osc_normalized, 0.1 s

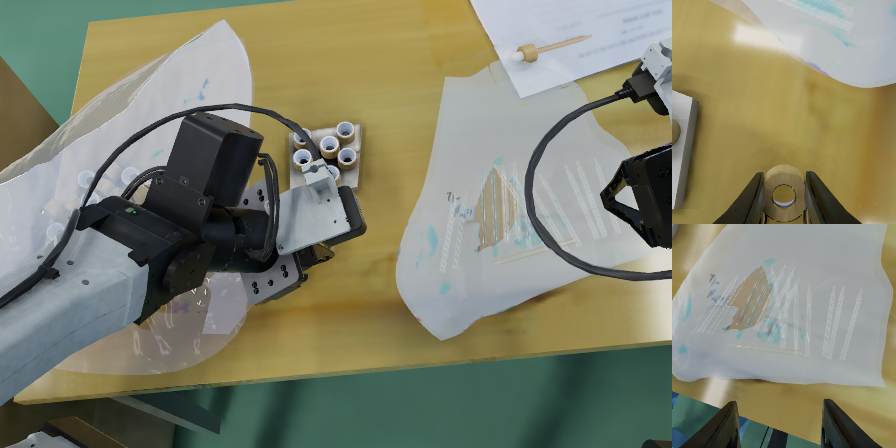R 241 -210 187, 35 27 -90, 42 -90 -11, 42. L 239 59 58, 26 -56 -79, -94 -33 -7, 20. Camera 0 1 700, 38 6 -92, 3 -100 -5

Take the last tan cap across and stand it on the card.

[0.017, 0.087, 0.009, 0.089, 0.156, -0.111, 0.14, 0.035, -0.063, 0.067, -0.071, -0.164, -0.142, 0.72]
